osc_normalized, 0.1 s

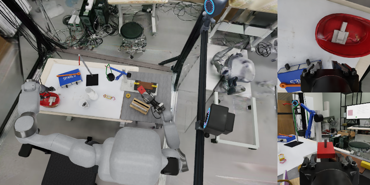R 509 -42 143, 69 70 -18, 71 -70 -3, 52. L 448 760 134, 31 12 -94, -27 96 3, 28. Camera 62 -32 1294, 36 2 -93, 10 -99 1

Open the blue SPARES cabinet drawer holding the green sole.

[0.000, 0.000, 0.000, 0.000, 0.000, 0.000, 0.76, 0.128, -0.070, -0.053, -0.006, -0.023, 0.071, 0.36]
